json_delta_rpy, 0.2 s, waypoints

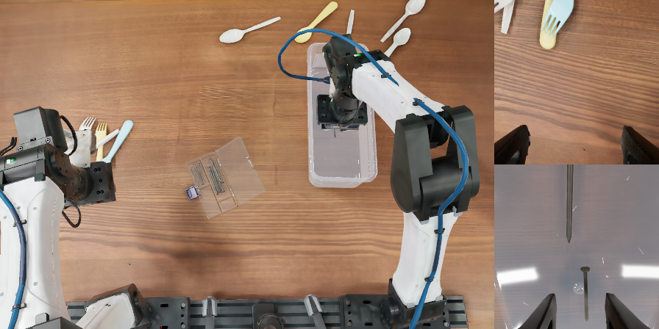R 401 -167 20, -1 0 -100, -4 -100 0, 32. L 228 315 146, 15 3 -99, 16 -99 0, 60. Camera 33 31 901, 30 0 -95, -2 -100 -1

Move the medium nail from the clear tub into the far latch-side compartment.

{"right": {"position": {"x": -0.8, "y": 0.0, "z": -6.1}, "rotation": {"roll": -0.1, "pitch": 0.3, "yaw": 0.5}, "grip": 0.33}, "left": {"rotation": {"roll": 0.0, "pitch": 0.0, "yaw": -0.1}, "grip": 0.64}}
